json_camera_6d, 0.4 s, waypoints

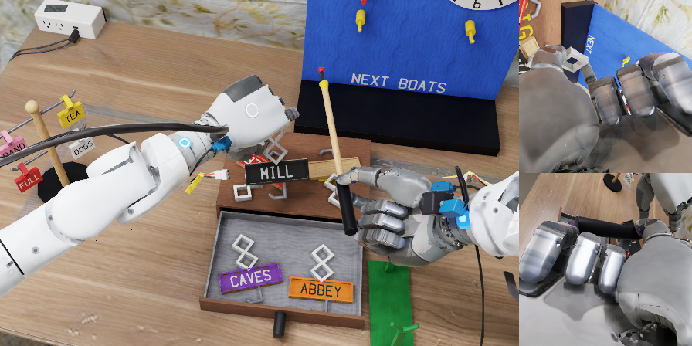R 106 14 778, -89 -31 34, -5 -66 -75, 12, tips -39 -149 230, -39 -171 232, -15 -140 134, 6 -140 130, 26 -146 123. L 19 -65 935, 11 0 99, 63 -77 -7, 24, tips -40 154 224, -41 190 225, -16 156 126, 5 157 121, 24 162 112. Camera 883, 0 -60 -80
{"right": {"position": [0.106, 0.014, 0.778], "rotation": [-0.453, 0.687, -0.569, -0.054, -0.658, -0.751], "gripper": 0.012, "thumb": [-0.039, -0.149, 0.230], "index": [-0.039, -0.171, 0.232], "middle": [-0.015, -0.140, 0.134], "ring": [0.006, -0.140, 0.130], "little": [0.026, -0.146, 0.123]}, "left": {"position": [0.019, -0.065, 0.935], "rotation": [-0.769, -0.633, 0.084, 0.629, -0.774, -0.074], "gripper": 0.024, "thumb": [-0.040, 0.154, 0.224], "index": [-0.041, 0.190, 0.225], "middle": [-0.016, 0.156, 0.126], "ring": [0.005, 0.157, 0.121], "little": [0.024, 0.162, 0.112]}}

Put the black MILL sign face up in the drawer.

{"right": {"position": [0.106, 0.015, 0.778], "rotation": [-0.453, 0.687, -0.569, -0.054, -0.658, -0.751], "gripper": 0.000, "thumb": [-0.039, -0.148, 0.231], "index": [-0.039, -0.171, 0.232], "middle": [-0.015, -0.140, 0.134], "ring": [0.006, -0.140, 0.130], "little": [0.026, -0.146, 0.123]}, "left": {"position": [0.017, 0.031, 0.948], "rotation": [-0.786, -0.480, 0.389, 0.600, -0.745, 0.293], "gripper": 0.011, "thumb": [-0.040, 0.154, 0.224], "index": [-0.041, 0.190, 0.226], "middle": [-0.016, 0.156, 0.126], "ring": [0.005, 0.157, 0.121], "little": [0.024, 0.162, 0.112]}}
